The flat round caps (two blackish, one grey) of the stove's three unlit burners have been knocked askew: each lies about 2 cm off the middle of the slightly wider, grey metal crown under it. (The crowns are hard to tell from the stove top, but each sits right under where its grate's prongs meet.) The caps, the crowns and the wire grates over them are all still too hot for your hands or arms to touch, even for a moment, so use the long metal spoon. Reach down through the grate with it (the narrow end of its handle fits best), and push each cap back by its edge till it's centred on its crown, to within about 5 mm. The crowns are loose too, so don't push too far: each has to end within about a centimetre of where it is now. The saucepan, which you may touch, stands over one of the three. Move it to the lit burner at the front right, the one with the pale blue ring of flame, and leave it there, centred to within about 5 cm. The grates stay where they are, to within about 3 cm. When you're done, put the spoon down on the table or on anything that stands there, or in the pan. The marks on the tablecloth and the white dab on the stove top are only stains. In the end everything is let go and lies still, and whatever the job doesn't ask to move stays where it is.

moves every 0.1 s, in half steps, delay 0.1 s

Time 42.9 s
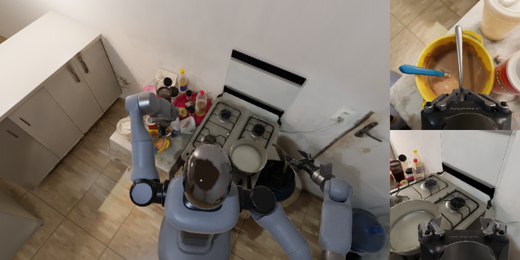C562 R628773360476557579596500529078e613726217 L443847417470595494480500598008e445694381

hold
hold
L502500501500498500523
L502500501499498502523
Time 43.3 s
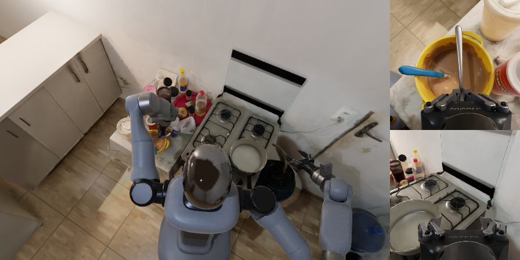C562 R628773360476557579596500529078e613726217 L443847417470595494479500598009e445694381

L500500500499500502518
L501500498500500500505
hold
hold
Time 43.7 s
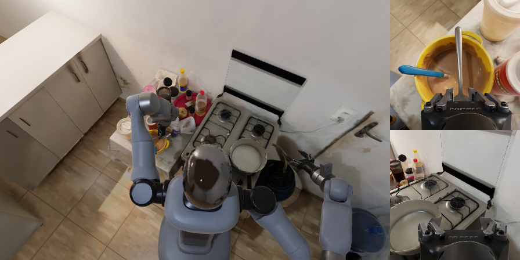C562 R628773360476557579596500529078e613726217 L443847417470595494479500598029e445694381

hold
L502480501501500496500
L502460501503500492500
L500430503505500484506
L500414497504502475506
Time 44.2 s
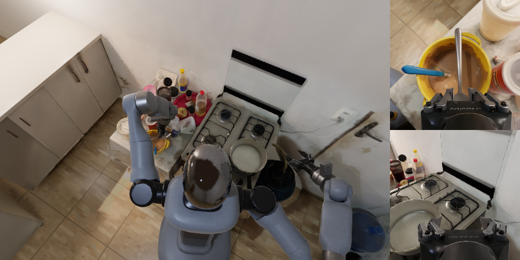C562 R628773360476557579596500529078e613726217 L444841417474597495479499598030e441688378

L497398498506500474514
L499394494506500474511
L501438496502500484507
L498484496
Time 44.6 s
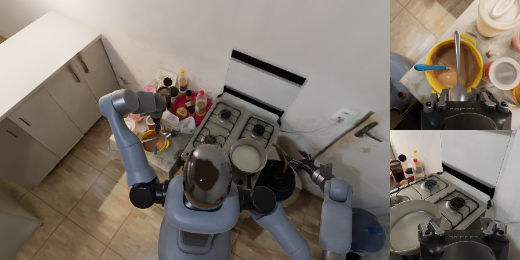C562 R628773360476557579596500529078e613726217 L444821418492600499479499598044e428674367

L501504493
L500502497
L500502497
L500502497
